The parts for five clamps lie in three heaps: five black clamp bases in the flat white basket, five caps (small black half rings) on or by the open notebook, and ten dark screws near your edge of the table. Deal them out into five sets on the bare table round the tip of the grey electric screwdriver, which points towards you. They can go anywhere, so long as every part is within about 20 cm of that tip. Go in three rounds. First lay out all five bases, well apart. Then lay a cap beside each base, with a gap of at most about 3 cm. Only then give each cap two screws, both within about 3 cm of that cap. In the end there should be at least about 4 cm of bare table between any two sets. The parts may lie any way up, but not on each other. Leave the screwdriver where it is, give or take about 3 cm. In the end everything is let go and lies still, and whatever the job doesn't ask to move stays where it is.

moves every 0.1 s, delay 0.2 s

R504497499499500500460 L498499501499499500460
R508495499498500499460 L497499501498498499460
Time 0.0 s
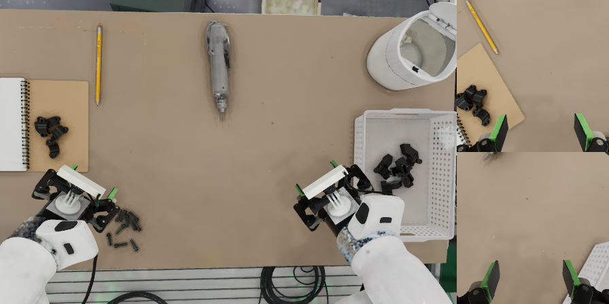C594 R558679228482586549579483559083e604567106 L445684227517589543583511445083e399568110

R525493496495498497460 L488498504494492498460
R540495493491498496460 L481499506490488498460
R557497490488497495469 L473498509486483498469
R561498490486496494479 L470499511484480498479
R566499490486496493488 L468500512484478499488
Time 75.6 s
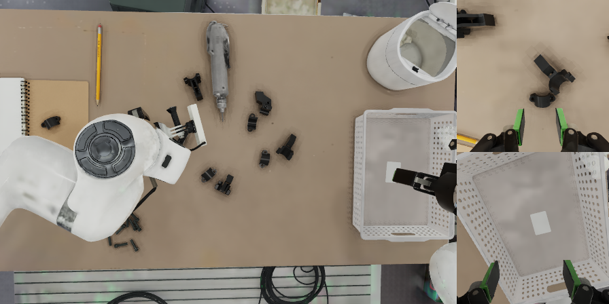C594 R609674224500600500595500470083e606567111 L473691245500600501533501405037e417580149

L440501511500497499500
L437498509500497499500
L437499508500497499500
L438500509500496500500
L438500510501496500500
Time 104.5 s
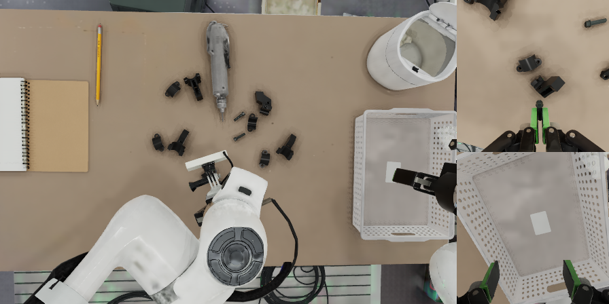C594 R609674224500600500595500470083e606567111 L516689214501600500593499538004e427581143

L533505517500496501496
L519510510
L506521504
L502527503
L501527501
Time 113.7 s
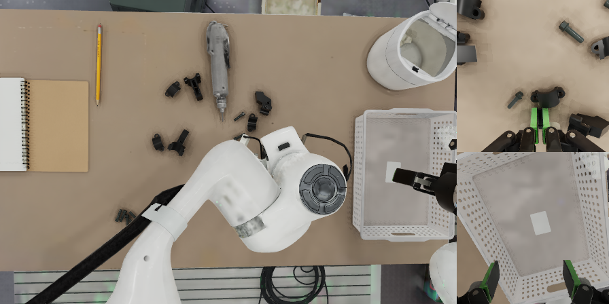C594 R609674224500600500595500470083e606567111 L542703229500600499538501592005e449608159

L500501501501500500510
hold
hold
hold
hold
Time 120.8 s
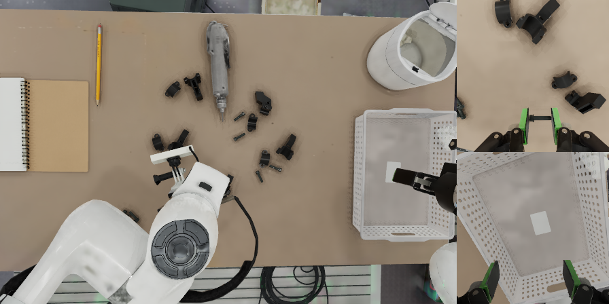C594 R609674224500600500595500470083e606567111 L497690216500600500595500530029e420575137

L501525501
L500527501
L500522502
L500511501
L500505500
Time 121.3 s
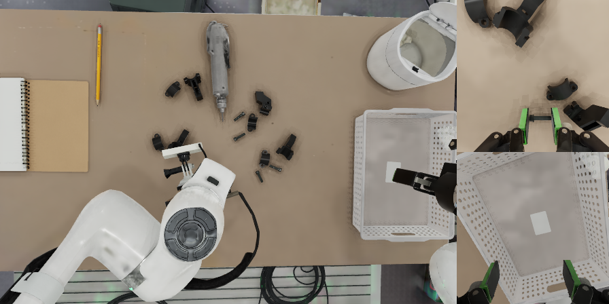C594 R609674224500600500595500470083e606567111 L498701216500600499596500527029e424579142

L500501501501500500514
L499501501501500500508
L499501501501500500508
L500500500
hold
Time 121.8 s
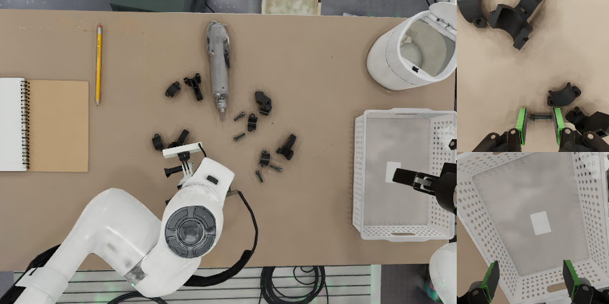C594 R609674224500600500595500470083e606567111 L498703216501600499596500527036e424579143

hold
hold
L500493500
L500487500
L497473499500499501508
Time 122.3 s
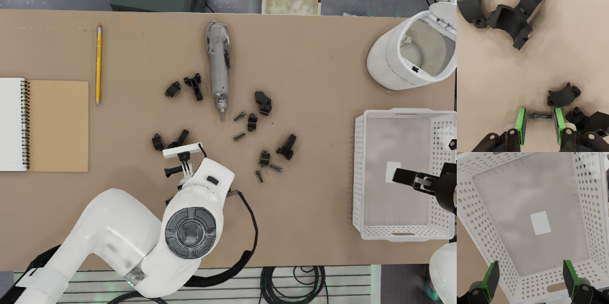C594 R609674224500600500595500470083e606567111 L498703216501600500596499527037e424579142

L495463497499497501508
L481471492499489500506
L469487487499482500500
L453502482500475499500
L447501480500470499500
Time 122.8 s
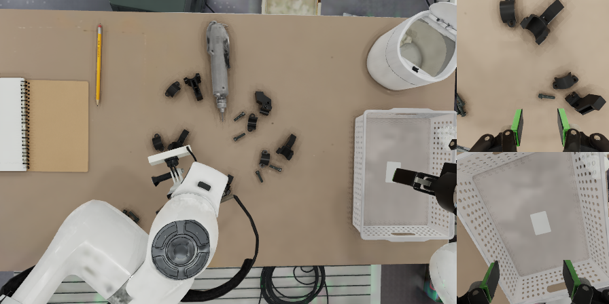C594 R609674224500600500595500470083e606567111 L493690215499600500592501538046e419574134

L441499477500468500500
L442499477500468500500
L453501481501473500500
L459501484501478500500
L477500490500486500500
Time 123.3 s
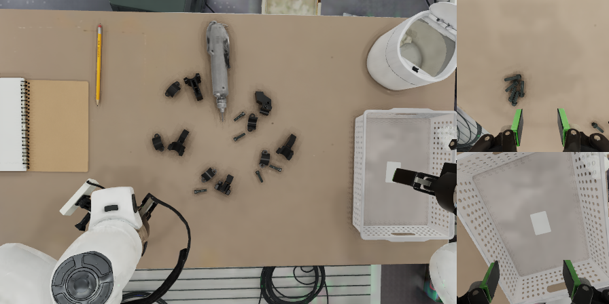C594 R609674224500600500595500470083e606567111 L465690204500600499558501582046e406569118

L489500495500494500500
hold
hold
hold
hold
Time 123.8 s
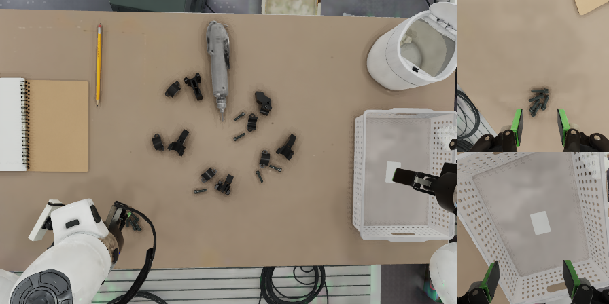C594 R609674224500600500595500470083e606567111 L456690201500600500542500591046e401568111

L495507503500500500493
L491514505500501500493
L490523505500501500495
L494526504
L498523502
L499519501
L499510501
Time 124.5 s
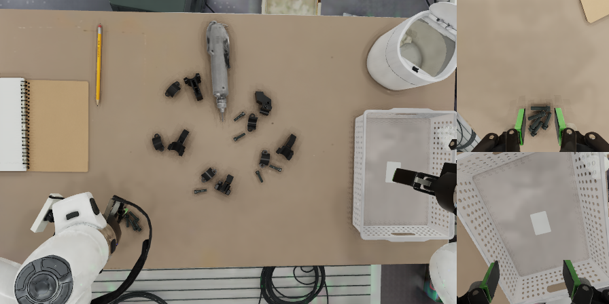C594 R609674224500600500595500470083e606567111 L452699202500600500542500591038e403568115

L499505501
L500501501500501500461
L500501500500501500462
L500501500500500500464
L500501500500500500471
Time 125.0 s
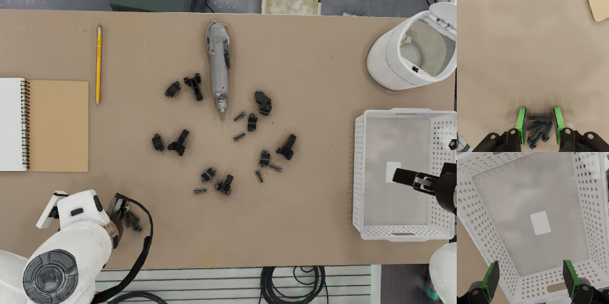C594 R609674224500600500595500470083e606567111 L452703202500600500543500590032e405569118

L500495500500500500471
L500490500500500500471
L500474500
L499463499
L500468498
L500482497
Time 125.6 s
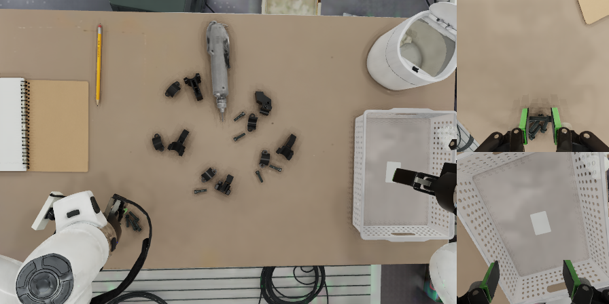C594 R609674224500600500595500470083e606567111 L452697203500600501543500590029e403568115

L501497499
hold
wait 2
L504500501
L507500503
L522500510
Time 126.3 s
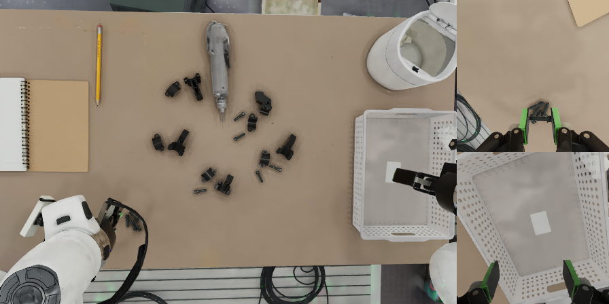C594 R609674224500600500595500470083e606567111 L452690203500600500543500590029e401568111

L535500516
L551500524
L556500527
L557499529
L555499527
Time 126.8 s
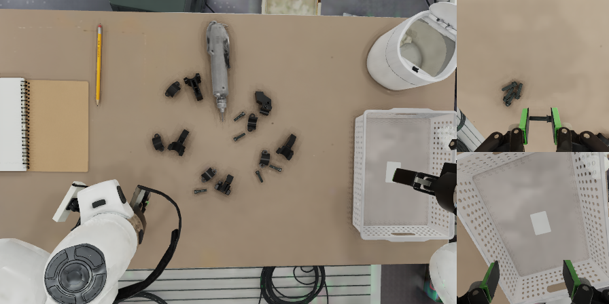C594 R609674224500600500595500470083e606567111 L469690210500600500543500590029e408570122

L542505522
L531510517
L514519509
L505524504
L500524500
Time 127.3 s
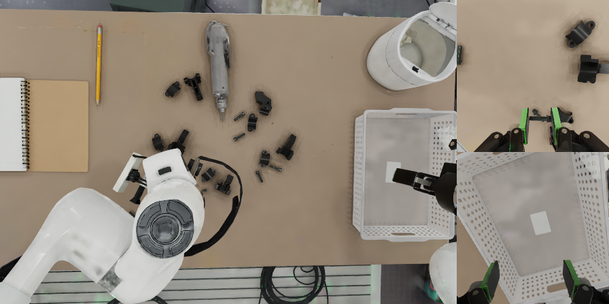C594 R609674224500600500595500470083e606567111 L492693221500600499543501590029e420576139

L500519501
L500510502
L499505501
L499501501501500500514
L499500500501500500508
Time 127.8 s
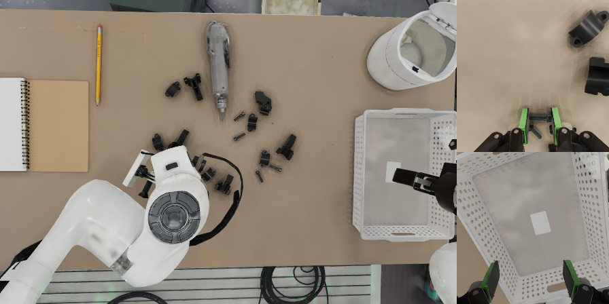C594 R609674224500600500595500470083e606567111 L493703221500600499543501590029e423579144

L499500500500500500508
hold
hold
hold
L499491500
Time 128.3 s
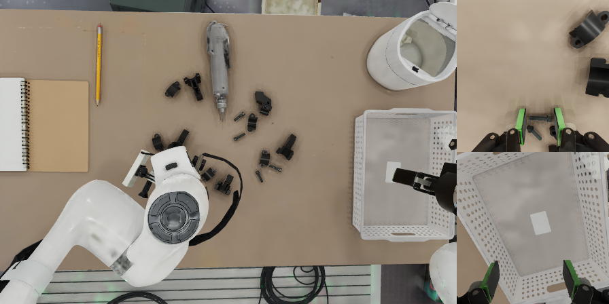C594 R609674224500600500595500470083e606567111 L493703221500600500543500590037e422579143

L499482500500501500500
L492468495500512500508
L486462491500522500508
L477475485500533500506
L472493482500542500500
L470505480499545499500
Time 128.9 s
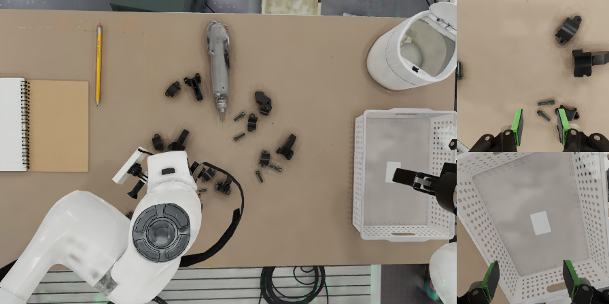C594 R609674224500600500595500470083e606567111 L489690219500600500564500577045e418575136

L471502482500546499500
L470498481500547499500
L470500480500547499500
L469501481500547499500
L468501481500547499500
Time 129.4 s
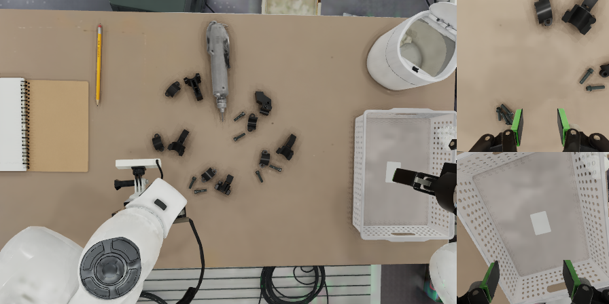C594 R609674224500600500595500470083e606567111 L474690209499600500600501501045e410570124

L472500482500542499500
L476500485500538499500
L486500491500523500500
L493501495500510500500
L499501499500504500500
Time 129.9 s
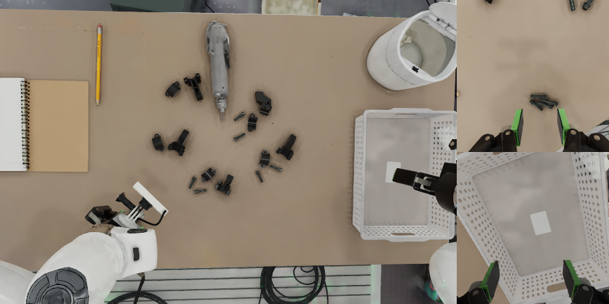C594 R609674224500600500595500470083e606567111 L459690201500600500573500431045e403568113

hold
hold
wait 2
L503507504500500500494
L507514507500500500494
L508524507500500500495
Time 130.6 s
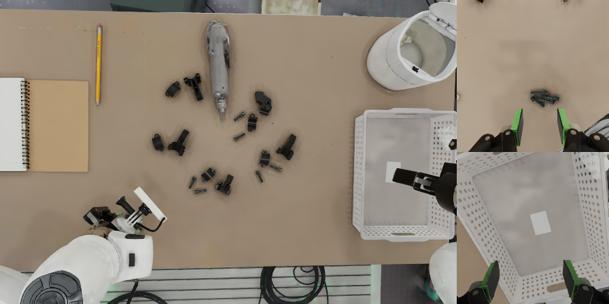C594 R609674224500600500595500470083e606567111 L459690200500600500568500427044e402568112

L506528505
L502523502
L500519501
L500510501
L500506501
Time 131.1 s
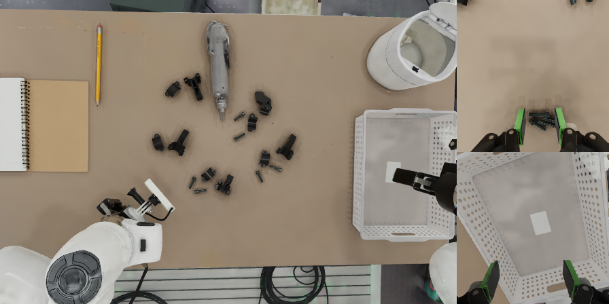C594 R609674224500600500595500470083e606567111 L461701202500600499568499427039e407569120

L500501501500499500461
L500501500500499500461
L500501500500500500464
L500501500500500500471
L500496500500500500471
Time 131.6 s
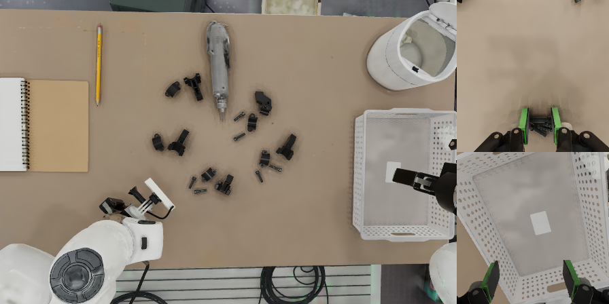C594 R609674224500600500595500470083e606567111 L461703202501600500569499427029e407569121

L500490500500500500471
L499474500
L499463499
L499469499
L499483499
L500497500
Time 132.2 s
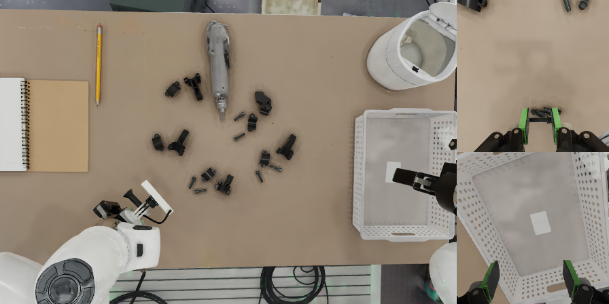C594 R609674224500600500595500470083e606567111 L461692203501600500569500427029e405568116

hold
hold
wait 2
L501500504
L502500507
L506501524
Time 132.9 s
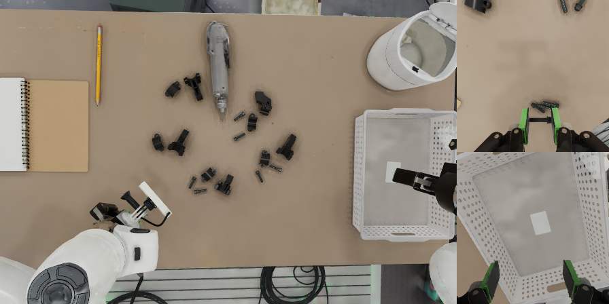C594 R609674224500600500595500470083e606567111 L461690203501600500569499427029e404568115

L509501539
L513501556
L515501561
L517500564
L516500564
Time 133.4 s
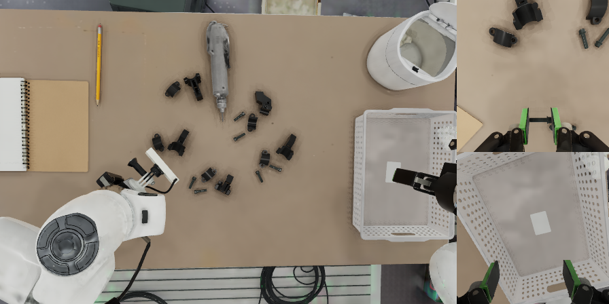C594 R609674224500600500595500470083e606567111 L465690221501600500569499427029e410571129

L515500561
L514499558
L511504542
L507510528
L503520511
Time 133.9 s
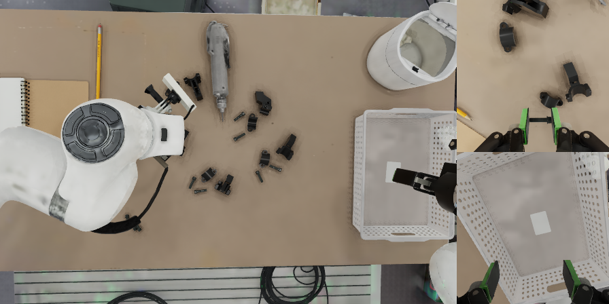C594 R609674224500600500595500470083e606567111 L473690252501600500569499427029e419582151

L501525504
L500525501
L500520501
L500510501
L500505500
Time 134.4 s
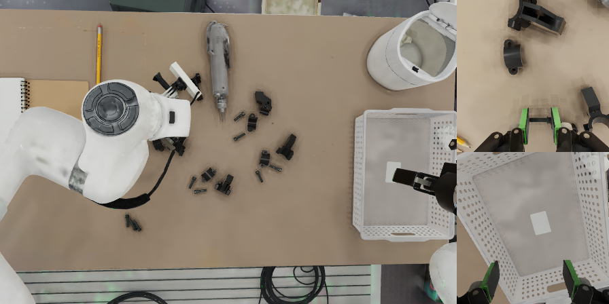C594 R609674224500600500595500470083e606567111 L474701256501600499569499427029e422589159

L500502501501500501514
L500502501501500501508
L500501500501500501508
hold
hold
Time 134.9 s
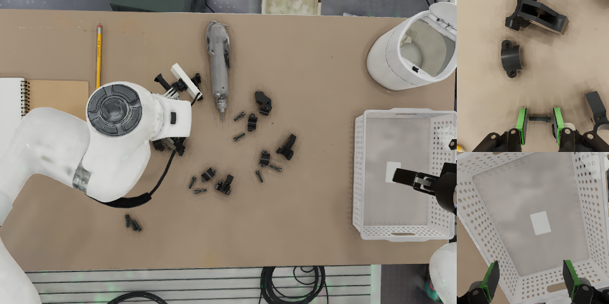C594 R609674224500600500595500470083e606567111 L474703256500600499569499427036e423589160

hold
L500492500
L500484499
L495470487500505500508
L490462476499509500508
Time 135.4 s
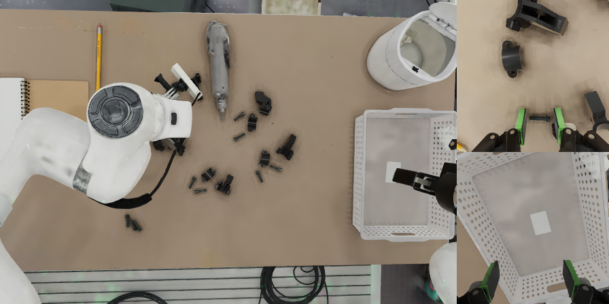C594 R609674224500600500595500470083e606567111 L475701257500600500569500427037e422588158

L482474455499516500506
L477491442499521500500
L475504434500523499500
L476501436501524498500
L475498435500524499500
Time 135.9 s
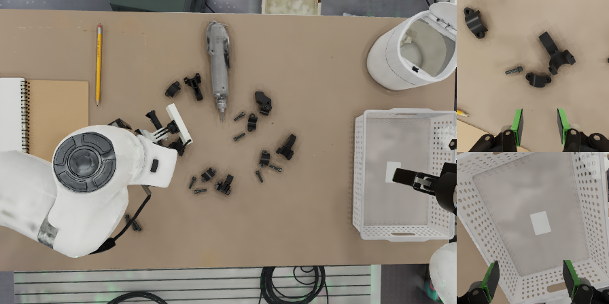C594 R609674224500600500595500470083e606567111 L467690237499600499546500411045e414576141

L475500435500524499500
L478501443500521499500
L481500450501518499500
L489500470500511500500
L495500485500505499500
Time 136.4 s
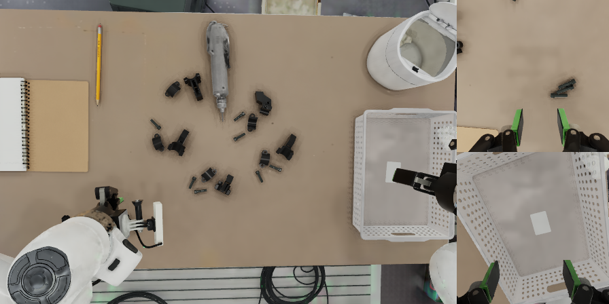C594 R609674224500600500595500470083e606567111 L454690205500600500505500400045e403568114

L499501498
hold
hold
hold
hold
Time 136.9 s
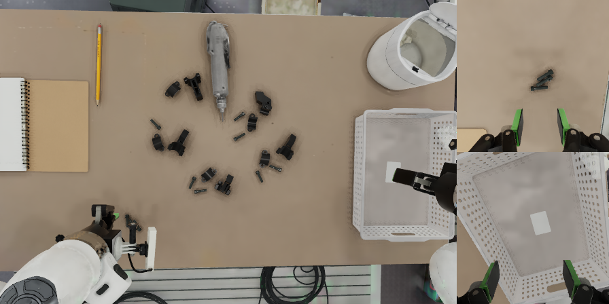C594 R609674224500600500595500470083e606567111 L452690199500600500498500400045e400568107

L506507500500500500494
L510514500500500500494
L510524500500500500495
L505528501
L501524501
L500519501
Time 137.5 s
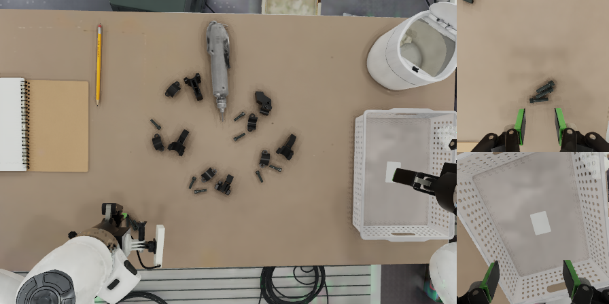C594 R609674224500600500595500470083e606567111 L455697198500600500497500400039e402568111

L500510501
L500505501
L500502501500500501461
L500501500500500501461
L500501500500500501464
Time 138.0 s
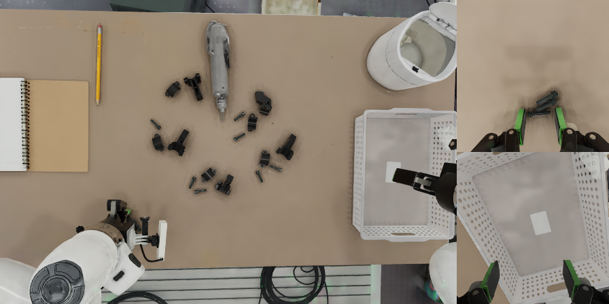C594 R609674224500600500595500470083e606567111 L455703199501600500497500400037e405568116

L500501501500500500471
L500496501500500500471
L500490501500500500471
L500475500
L499463498
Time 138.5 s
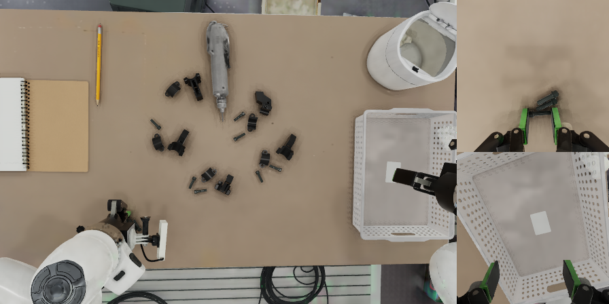C594 R609674224500600500595500470083e606567111 L455702199500600500497500400029e404568116

L499468498
L500482498
L501497500
hold
hold
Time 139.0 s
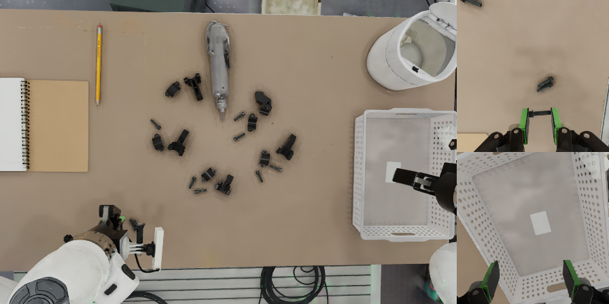C594 R609674224500600500595500470083e606567111 L455690199500600500497500400029e401568108

hold
L502499503500498500490
L503499506500496500490
L511500521500488500490
L517501534500481500490
L526501550500475501490
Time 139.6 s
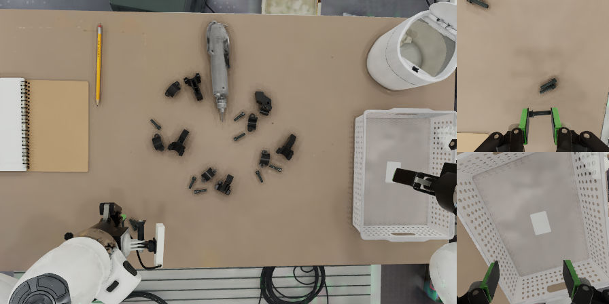C594 R609674224500600500595500470083e606567111 L456690201501600500503500400029e402568111

L529501556500470501490
L528499555500471501490
L525499550499474501490
L517505533500482501490
L510511521500489501490
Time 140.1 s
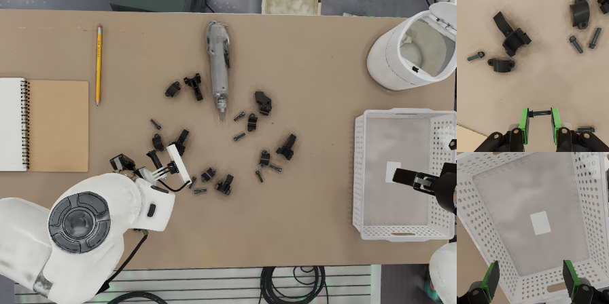C594 R609674224500600500595500470083e606567111 L469690226501600500551499414029e412572133

L503520506500495501490
L501524503
L501524501
L500520501
L500510501
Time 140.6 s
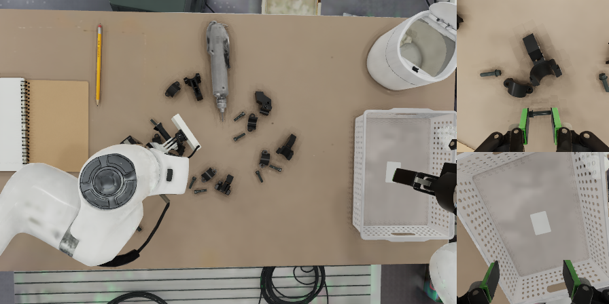C594 R609674224500600500595500470083e606567111 L473699234500600499562499422029e417578144

L500504501
L500500501501500500514
L500500500501500500508
L500500500501500500508
hold
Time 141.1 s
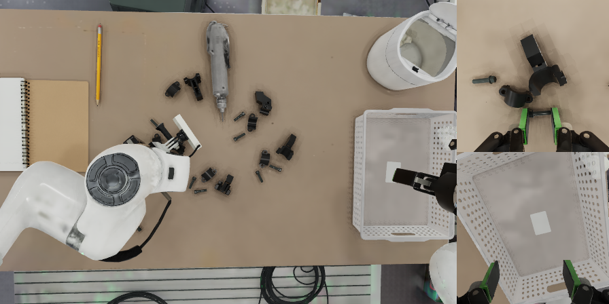C594 R609674224500600500595500470083e606567111 L473703234500600499562500422032e417579146

hold
hold
hold
L500493500
L500487500
L498472497499497500478
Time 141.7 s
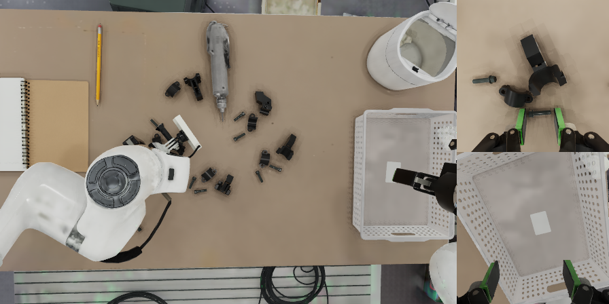C594 R609674224500600500595500470083e606567111 L473703234500600500562500422037e417578145

L498462495499495500478
L494471485499484500481
L491487476500473500491
L488502467500465500500
L487501464501459499500
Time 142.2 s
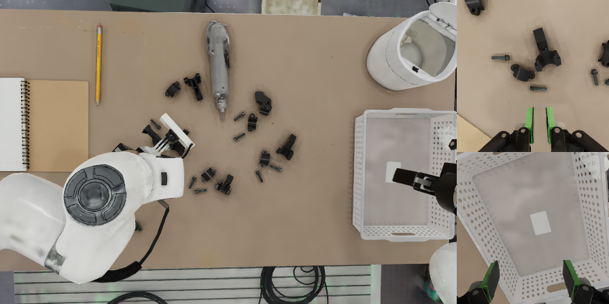C594 R609674224500600500595500470083e606567111 L471690230500600500576500435015e414574137

L485499462500458500500
L485500462500458500500
L486501463500458500500
L486500463501459500500
L488500467501465500500
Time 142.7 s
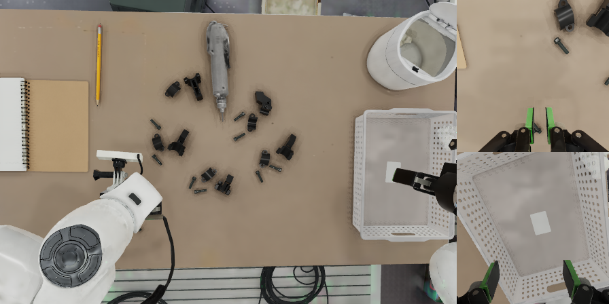C594 R609674224500600500595500470083e606567111 L463690212500600499600500507015e407569122

L490500473500470500500
L494500485500481500500
L497500492500492500500
hold
hold
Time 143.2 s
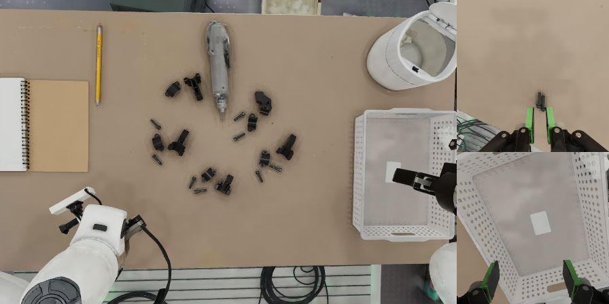C594 R609674224500600500595500470083e606567111 L458690198500600500583500556015e402568109

hold
hold
L498507505
L495514509
L495524510
